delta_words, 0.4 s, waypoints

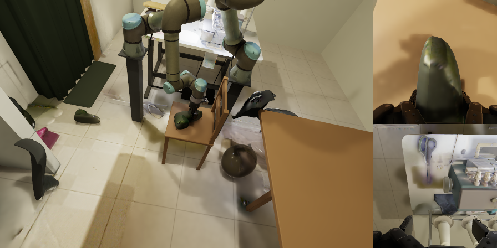R 625 387 1470, 3 89 46, -99 -3 13, 88. L 208 1043 906, 0 100 0, 24 0 -97, 61. Camera 1536, 13 78 62, 99 -16 0

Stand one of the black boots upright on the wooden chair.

L right 1 up 2 near 1 tipnear 1 close 26
